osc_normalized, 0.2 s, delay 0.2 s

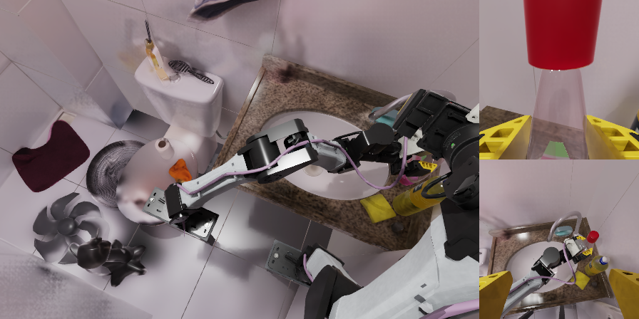R 229 -229 463, 77 -11 -63, -14 -99 0, 94. L 377 -369 146, 30 -95 2, -95 -30 -1, 49. Camera -68 -25 814, 33 15 -93, 40 -92 0

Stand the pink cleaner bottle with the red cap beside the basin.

[0.000, 0.000, 0.000, 0.000, 0.000, 0.000, -1.00, 0.001, 0.000, 0.002, -0.009, -0.003, 0.000, -0.47]
